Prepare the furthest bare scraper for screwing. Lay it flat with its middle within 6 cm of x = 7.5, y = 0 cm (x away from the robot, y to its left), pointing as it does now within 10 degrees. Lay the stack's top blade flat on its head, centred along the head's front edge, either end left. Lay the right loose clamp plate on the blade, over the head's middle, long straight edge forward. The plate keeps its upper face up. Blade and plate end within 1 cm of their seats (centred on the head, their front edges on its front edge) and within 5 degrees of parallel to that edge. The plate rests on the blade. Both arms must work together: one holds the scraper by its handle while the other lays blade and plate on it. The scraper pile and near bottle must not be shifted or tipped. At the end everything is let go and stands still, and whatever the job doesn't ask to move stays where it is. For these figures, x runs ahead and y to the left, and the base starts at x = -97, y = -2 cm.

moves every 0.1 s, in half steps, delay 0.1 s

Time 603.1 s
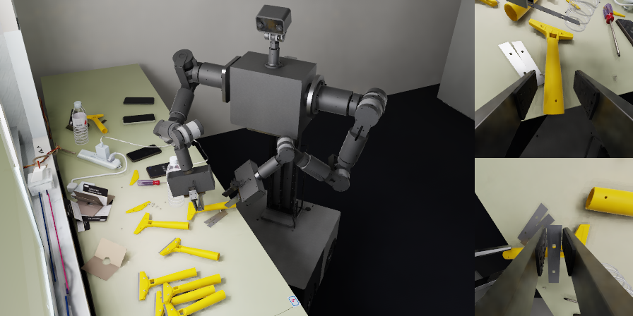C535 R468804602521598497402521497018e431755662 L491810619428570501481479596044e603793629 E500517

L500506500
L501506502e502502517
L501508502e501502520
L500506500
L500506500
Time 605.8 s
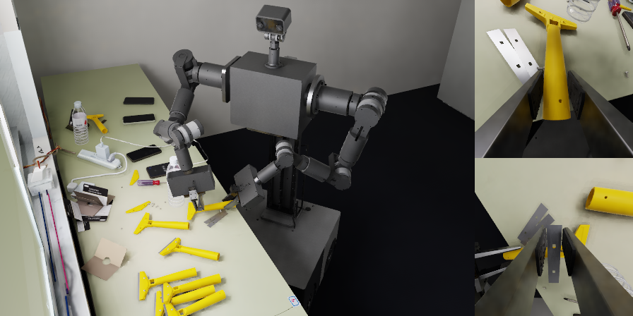C535 R468804602521598497402521497018e431755662 L491816620428570501481479596028e605794632 E500517

L500498500500500500493
hold
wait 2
L500498500504500500490
L500498500510500502490
L500500500507500501490
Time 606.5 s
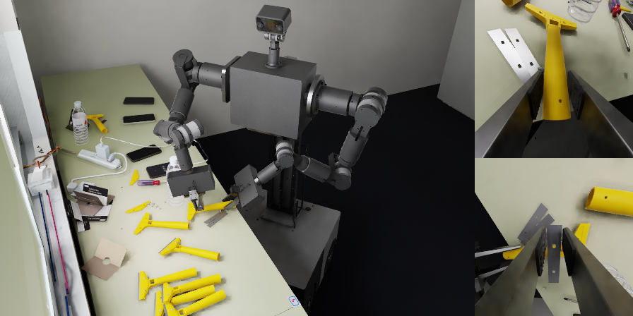C535 R468804602521598497402521497018e431755662 L491816620428569502480477595028e605794632 E500517

hold
hold
hold
R493502503
R487506506
R485508505
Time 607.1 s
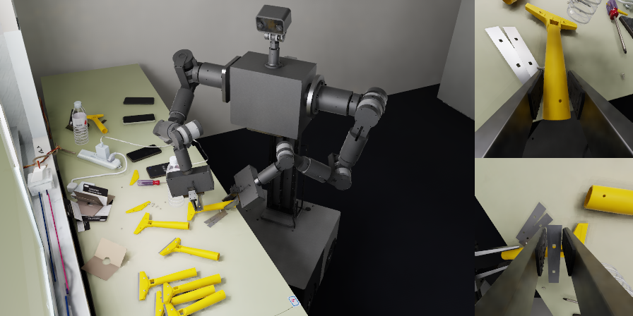C535 R467805602521598497402521498018e430755662 L491816620427569504480474595028e605794632 E500517

R487506504
R487504506502498499500
R489504505
R492502502
R492502502
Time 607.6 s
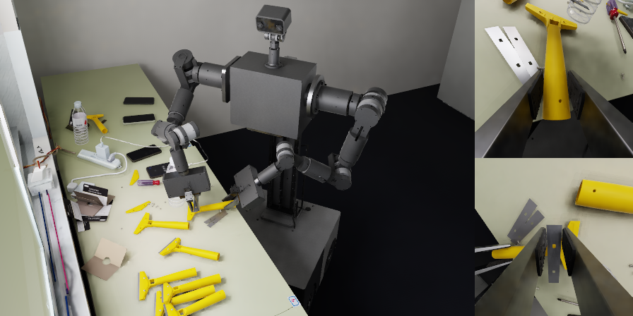C535 R463807603520598497402520496018e428756664 L491816620428569504480474595028e605794632 E500517

R493504503
R493504503
R495502503
R495502503
R495502503e489494501
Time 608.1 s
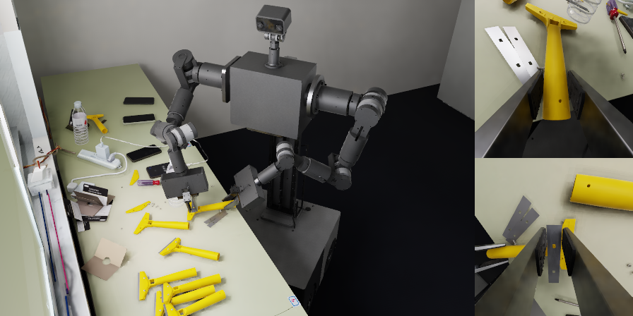C535 R461808604520598498402520497018e427757665 L491816620428569504480474595028e605794632 E500517

R495502503e489492501
R495502503
R494502501
R495502503
R495502503
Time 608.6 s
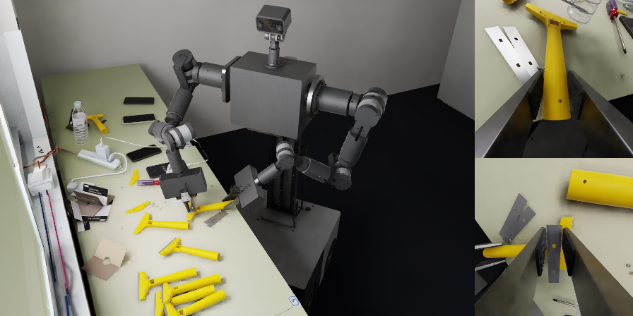C535 R460809604521598498402521497018e425757666 L491816620428569504480474595028e605794632 E500517

R495502503501500502500
R495502503
R495502503
R496500502
hold
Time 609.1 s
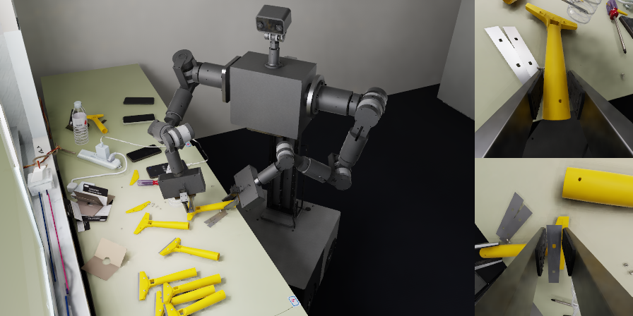C535 R459809605520598498402520497018e424757666 L491816620428569504480474595028e605794632 E500517

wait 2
R499502498
R496506497
R495506498
R496504497
R496504497
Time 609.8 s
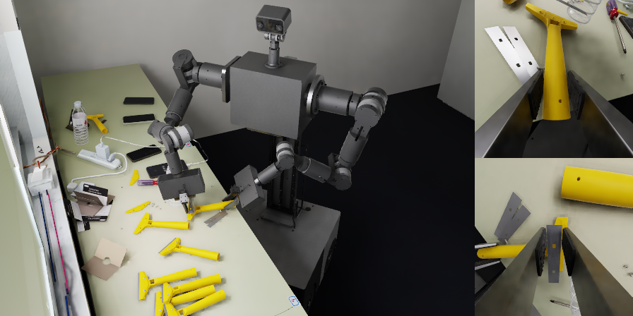C535 R458810604521598498402520497018e424757666 L491816620428569504480474595027e605794632 E500517

R496506497501498502500
R499504498
R499502498
R499504498
R500506500
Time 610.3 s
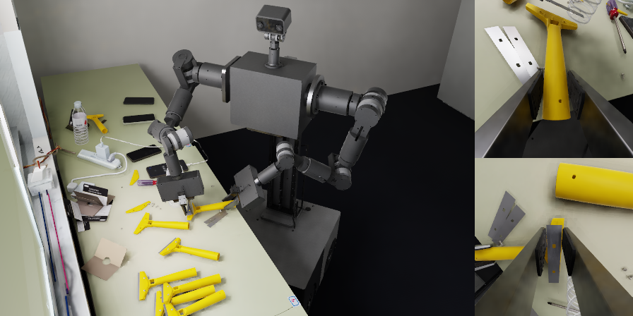C535 R457812604520598499402520496018e424757666 L491816620428569504480474595027e605794632 E500517

R500506500
R499506498
R499506498
R500506500
hold
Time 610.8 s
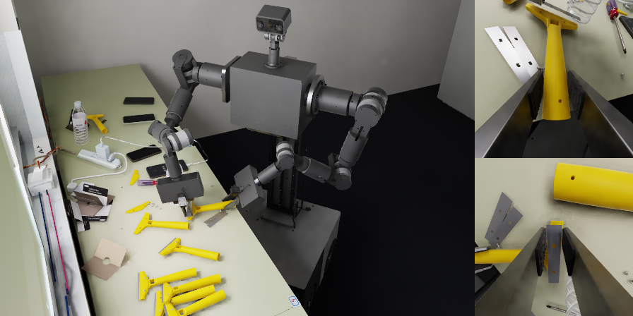C535 R457814604520598499402520496018e425758666 L491816620428569504480474595027e605794632 E500517

hold
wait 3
R502502499
R504504498
R504504500
R502502499
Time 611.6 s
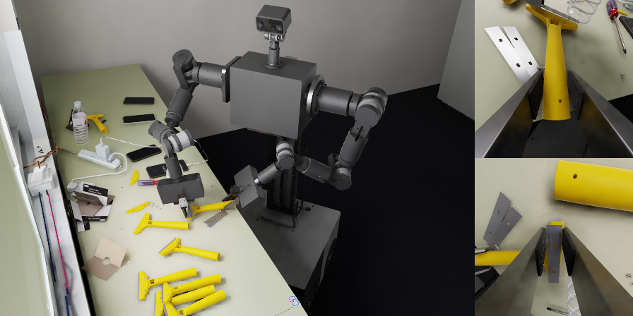C535 R458815604520598499402520496018e425758666 L491816620428569504480474595027e605794632 E500517

R500502500
R500502500
R500502500
R500502500
R500502500
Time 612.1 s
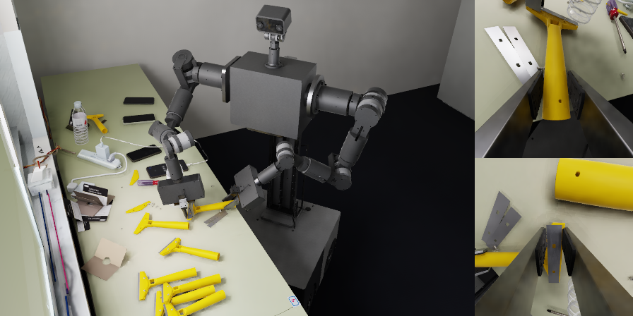C535 R458815604520598499402520496018e425758667 L491816620428569504480474595027e605794632 E500517

R500502500
R502502499
R500500500
R500500500
hold
R500498500
R500496500
hold
R500498500500500500514
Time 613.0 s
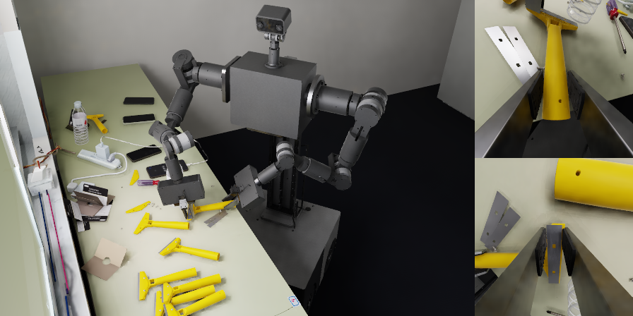C535 R458816603520598499402519496018e425759667 L491816620428569504480474595027e605794632 E500517

hold
R500498500500500500493
R500498500500500500492
hold
hold
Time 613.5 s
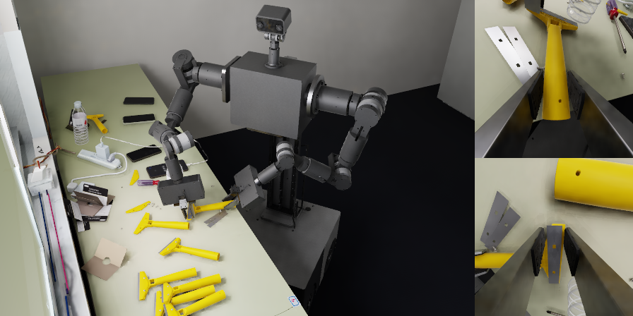C535 R458816603520598499402519496023e425759667 L491816620428569504481474595027e605794632 E500517

hold
R498492501
R496484502
R497488499
hold
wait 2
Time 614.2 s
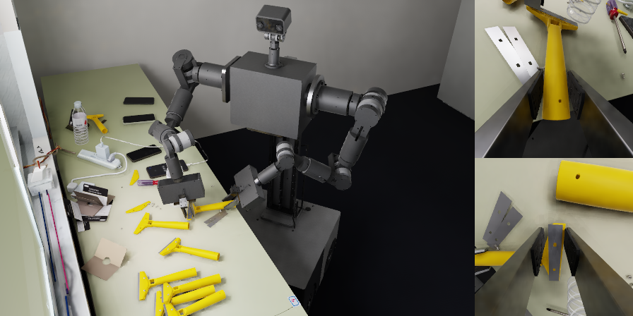C535 R458815603519598499402519495023e425758666 L491816620428569504481474595027e605794632 E500517

R500466500500500500519
R498432501500500500519
R499454498
R500488500
hold
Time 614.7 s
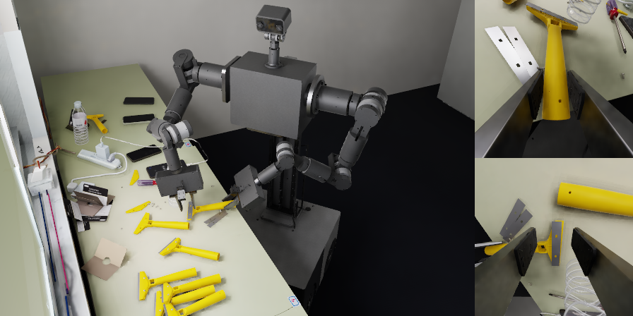C535 R457805603519598498402519496042e424754664 L491816620428569504481474595027e605794632 E500517

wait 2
R511498504502498504500
R521496507501496506500
R525496510501494506500
R525496510502494508500
R525496510502496508500
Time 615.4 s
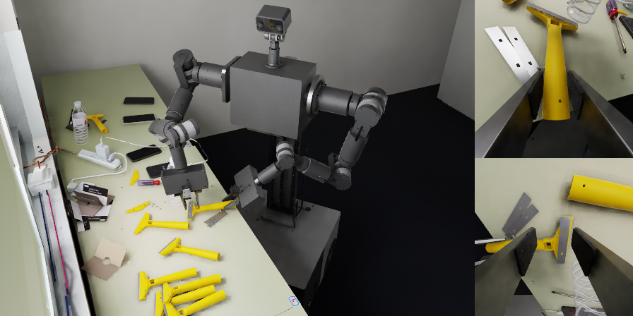C535 R462805605515599500401515493042e427754663 L491816620428569504481474595027e605794632 E500517

R525494510501496506500
R525494510499494507500
R525496510499494507500
R522496514501494506500
R521494516501494506500
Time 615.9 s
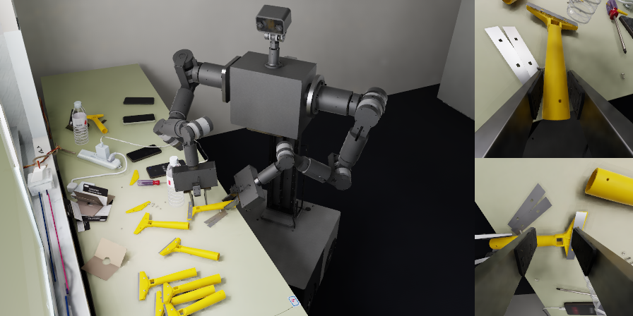C535 R469804609508600501401508488042e432754661 L491816620428569504481474595027e605794632 E500517

R521492516502496508500
R519494517502496508500
R521494516501494506500
R520492515501494506500
R519492517499496507500
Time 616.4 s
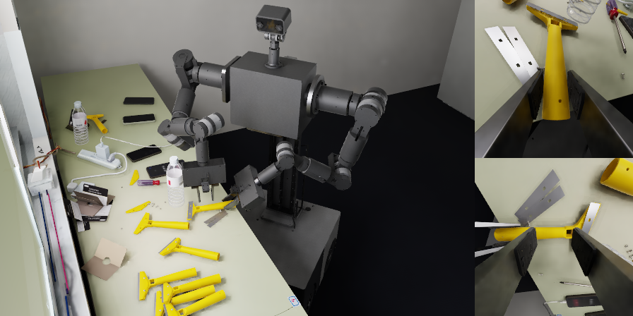C535 R474802613501600502401502483042e436754660 L491816620428569504481474595027e605794632 E500517

R519494515498496505500
R511494519500496504500
R505490524
R503490525499496503500
R503490525
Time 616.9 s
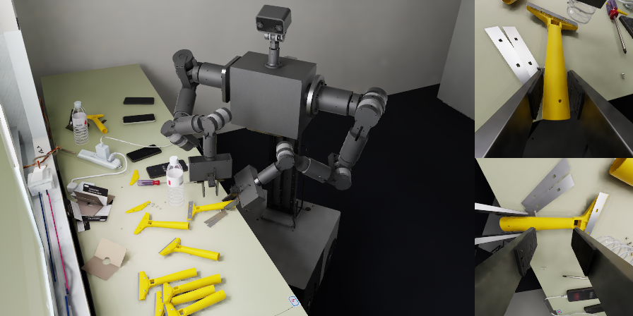C535 R477800619497600501402497480042e439755660 L491816620428569504481474595027e605794632 E500517

R503490525499498503500
R503490525499496503500
R503490525
R502492523501498502500
R500492522
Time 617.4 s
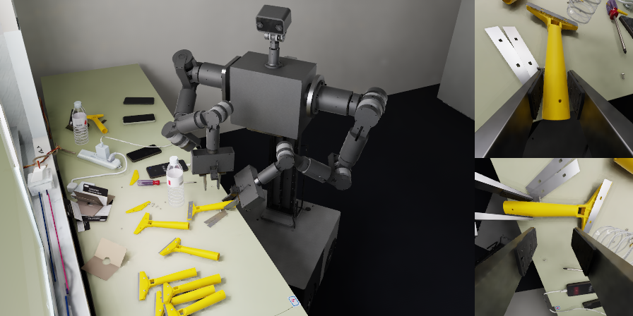C535 R478798625495600500403495478042e439756661 L491816620428569504481474595027e605794632 E500517

R499490525498498501500
R497490526
R497490526499498503500e485494501
R497490526e481490498
R497490526498496501500
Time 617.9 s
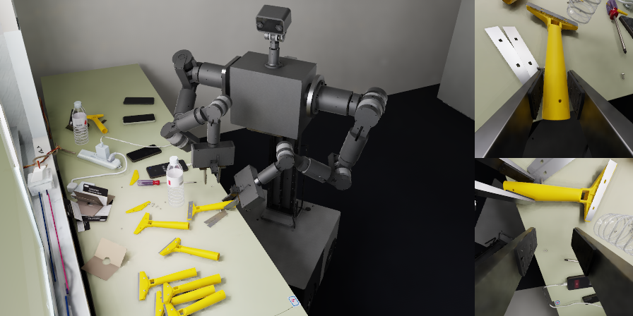C535 R478796632494600500403494477042e438758662 L491816620428569504481474595027e605794632 E500517

R499490525
R498492523
R492494524e482492500
R487494524501500502500e476488501
R484494523
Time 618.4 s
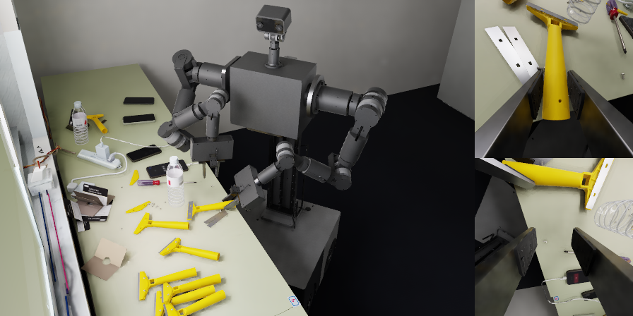C535 R475793640493600500403493476042e434758663 L491816620428569504481474595027e605794632 E500517

R486494522503502501500
R486494522
R486494522e479492501
R484496523503502501500e474488501
R485494520
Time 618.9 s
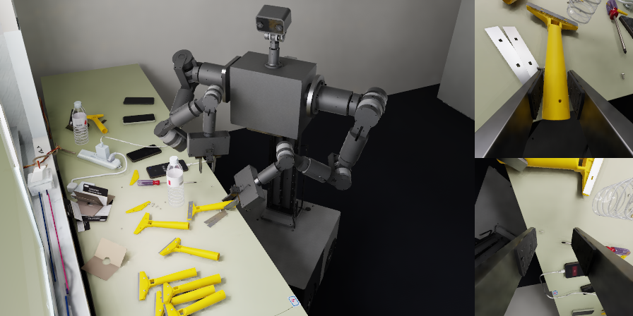C535 R472792645492600501403492476042e431757664 L491816620428569504481474595027e605794632 E500517

R484498517503502501500
R478502515504504500500
R476502514504506500500e473494509
R476500514504506500500e470492508
R475500512504506500500
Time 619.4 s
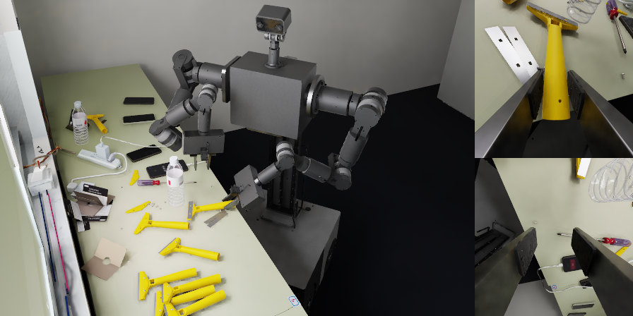C535 R466792650491599506402492480042e425757666 L491816620428569504481474595027e605794632 E500517

R477502513504506500500
R477502513504504500500
R476502514504504500500
R476502514504506500500
R475502512504506500500
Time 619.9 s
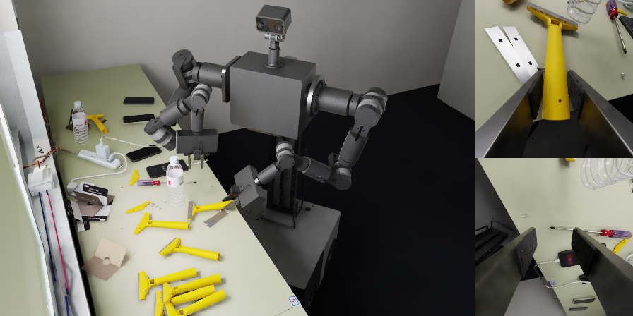C535 R460793653492599510401493485042e420758669 L491816620428569504481474595027e605794632 E500517

R475502512506506499500e472490511
R477502511506506499500e470488512
R477500511504506500500
R475502512504504500500
R475502512505504502500
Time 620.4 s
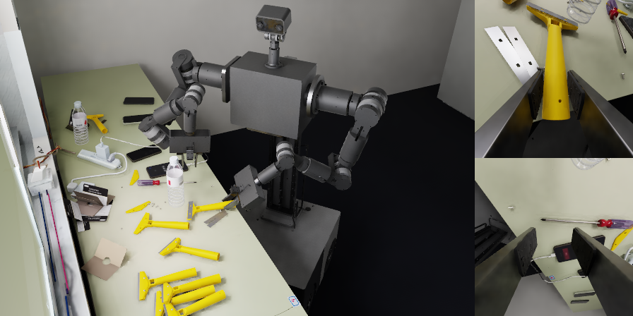C535 R453793657492599515401494490042e413757673 L491816620428569504481474595027e605794632 E500517

R475502512505506502500
R475502512504506500500
R475502512504506498500e471492518
R477502511504504500500e471490518
R475502512504504500500
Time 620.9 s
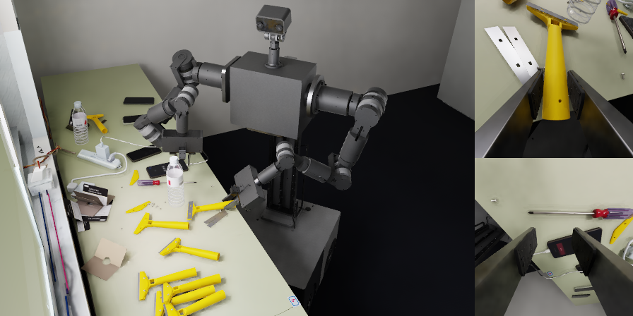C535 R446794660493598520400494495042e408757677 L491816620428569504481474595027e605794632 E500517

R475502512504506500500
R475504512504506500500
R477504511504504500500
R477502511504504500500
R476504509e476492520
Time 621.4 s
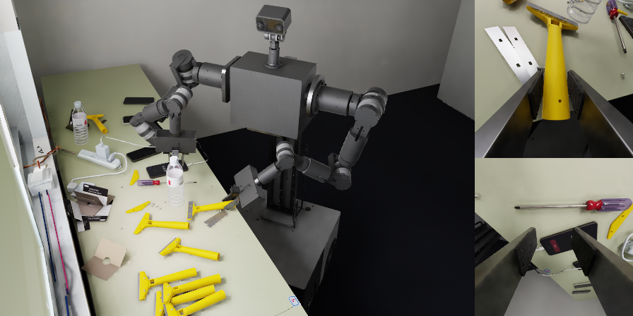C535 R440795663494597524400494499042e403757682 L491816620428569504481474595027e605794632 E500517

R473504509502504499500e474490524
R473504509
R475506508
R475506508500502500500
R475506508502504499500
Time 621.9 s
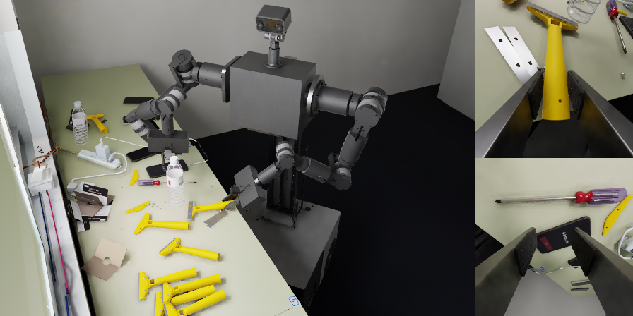C535 R432797666494596526400494501042e398756688 L491816620428569504481474595027e605794632 E500517

R475506508
R475504508
R474506506
R474508506499502498500
R476508505
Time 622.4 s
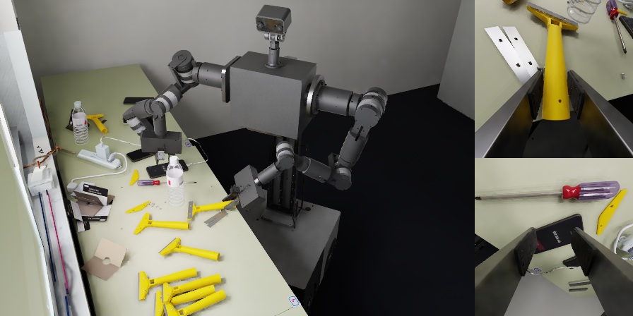C535 R425798667496596526400495502042e395756694 L491816620428569504481474595027e605794632 E500517

R475506503
R473506504
R474508506497500499500
R474508506
R474508506
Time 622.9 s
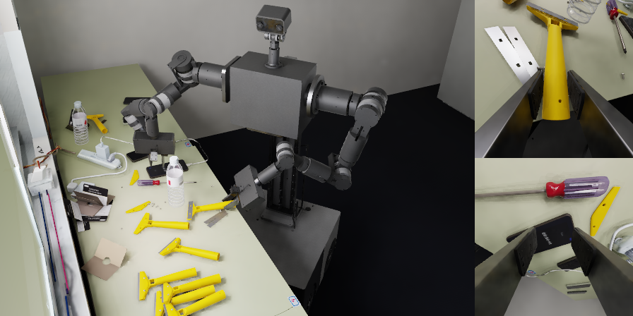C535 R419800668497597525400496502042e392756700 L491816620428569504481474595027e605794632 E500517

R476508505
R475508503499500498500
R473508504
R473506504497502499500
R475506503
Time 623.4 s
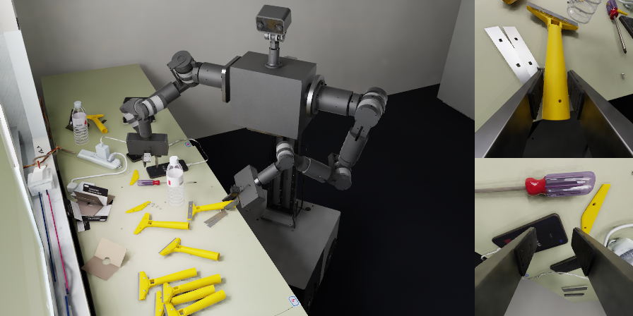C535 R412803670498597524400497502042e389756706 L491816620428569504481474595027e605794632 E500517

R474508506
R474508506499500498500
R476508505
R486504502
R487502502
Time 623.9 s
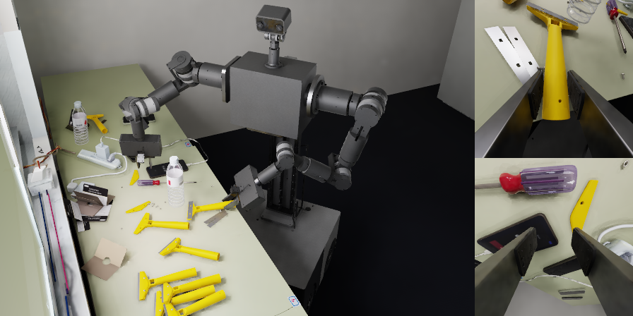C535 R406805671499597524400498502042e388755712 L491816620428569504481474595027e605794632 E500517

R483504502497498499500
R482506504
R484504503
R486504502
R486504502
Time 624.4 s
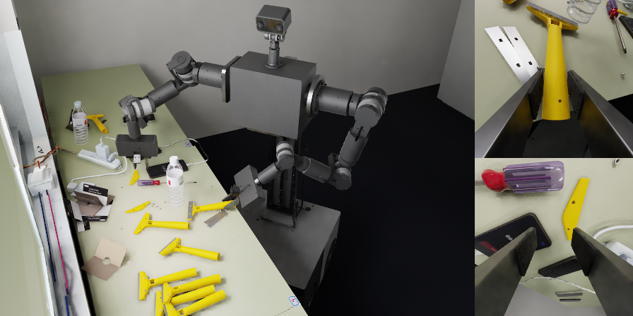C535 R402806671499597523400499502042e387754714 L491816620428569504481474595027e605794632 E500517

R487502502
R490502503
R492502502499500498500
R491502500
R492502502
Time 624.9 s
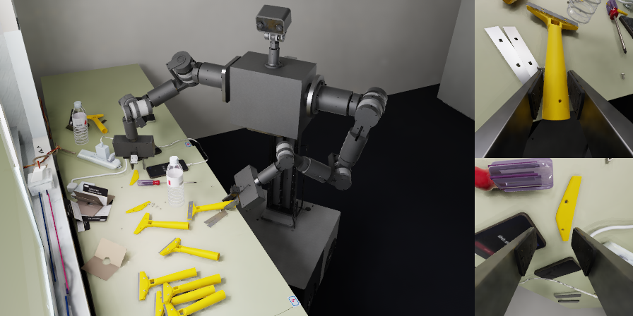C535 R399807672500597522400500502042e386754717 L491816620428569504481474595027e605794632 E500517

R494502501
R494502501
R494502501e494488510
R494500501e494486510
R492500502
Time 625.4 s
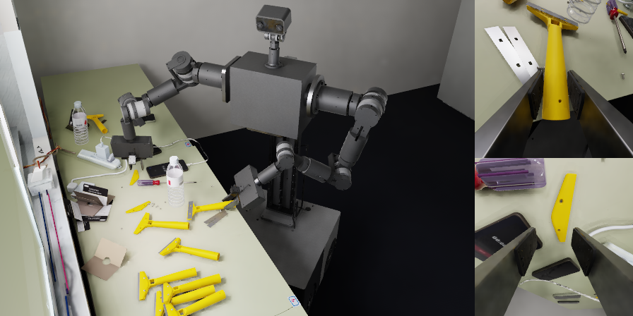C535 R397808672500597522400500502042e386753718 L491816620428569504481474595027e605794632 E500517

R494502501
R494502501497500499500
R494500501
R494500501
R494502501
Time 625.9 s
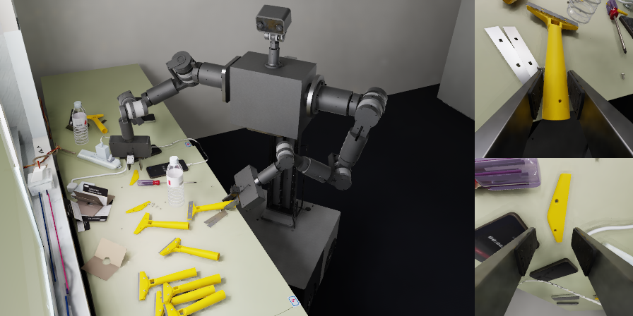C535 R396808672501598521400500502042e385751719 L491816620428569504481474595027e605794632 E500517

R496502502
R498500501
Re496490502
hold
hold
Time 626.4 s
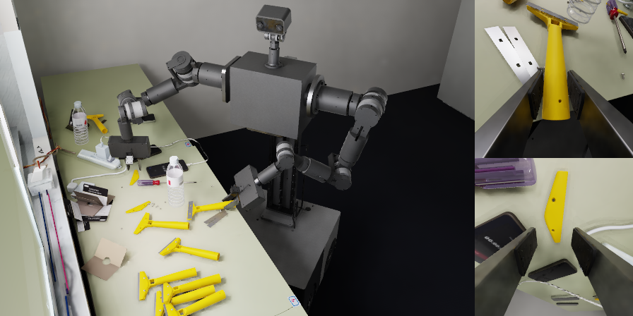C535 R394809673501598521400500502042e385751720 L491816620428569504481474595027e605794632 E500517

hold
hold
R501506497
R500510496
R501512497500502500500
R501510497
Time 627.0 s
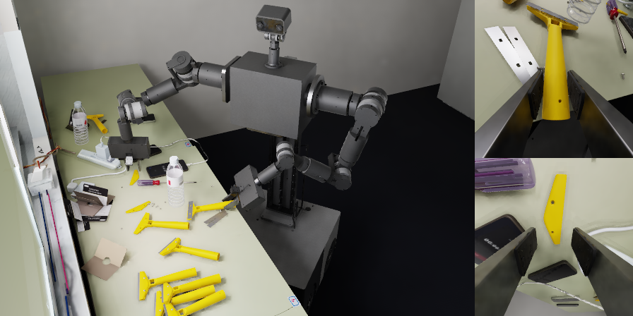C535 R394810672501598521400500503042e385751720 L491816620428569504481474595027e605794632 E500517

R501510497
R501508497
R501506497
R499506498e495488503
R500506500e495486503
